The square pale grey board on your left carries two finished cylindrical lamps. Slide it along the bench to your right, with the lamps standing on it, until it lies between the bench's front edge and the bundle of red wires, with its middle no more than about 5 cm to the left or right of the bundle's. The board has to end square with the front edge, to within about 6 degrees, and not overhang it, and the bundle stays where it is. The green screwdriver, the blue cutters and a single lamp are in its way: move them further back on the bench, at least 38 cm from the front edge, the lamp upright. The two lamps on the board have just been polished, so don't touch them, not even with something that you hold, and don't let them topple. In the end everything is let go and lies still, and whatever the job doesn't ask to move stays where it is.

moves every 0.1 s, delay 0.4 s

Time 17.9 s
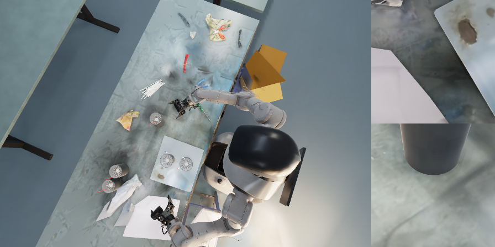C581 R469827324418537457450490586118e597786335 L455797174443559557572503569120e565782147

R517499506516489496494
R516499506516489496492
R517499505515488496494e502479520
R517499505514487495492e500477522
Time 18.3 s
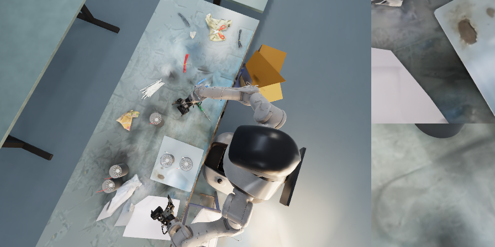C581 R477828327427554459439474575107e601781342 L455797174443559557572503569120e565782147

R517500507515487495494
R516500506514486495492
R517500504513486495495
R516499505512486495492e495477516
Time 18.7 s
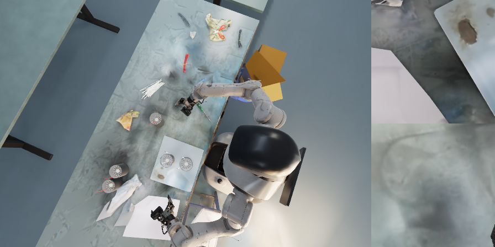C581 R485830330438568461426464557097e603775348 L455797174443559557572503569120e565782147

R517499504511485494494e493474517
R518500507512484494492
R516499506511484494495
R517500504509484493492
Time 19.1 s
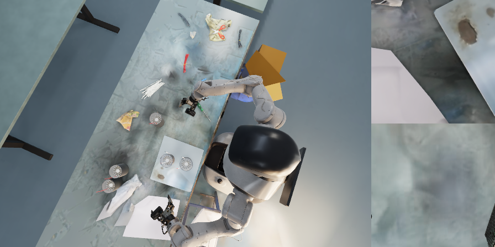C581 R493832333451580466414462534088e602768354 L455797174443559557572503569120e565782147

R516499506509484493494
R517499509509483493492
R517499509509483493494
R517499510508483493492
